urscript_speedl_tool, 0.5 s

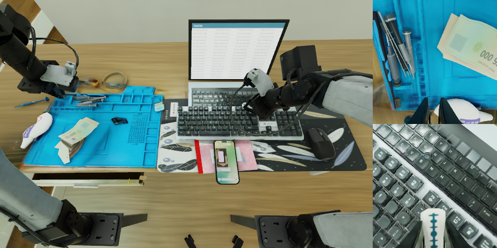R 202 469 304, -35 86 37, 75 3 66, 20. L -404 423 323, 0 100 -1, -5 -1 -100, 11. Camera 564, -1 89 45, 100 1 0

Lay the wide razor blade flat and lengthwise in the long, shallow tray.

speedl(in_tool([0.080, -0.100, 0.069, 0.18, 0.06, -0.23]), a=5) # right
rq_move(213) # right
speedl(in_tool([0.000, 0.000, 0.000, 0.00, 0.00, 0.00]), a=5) # left
rq_move(228) # left
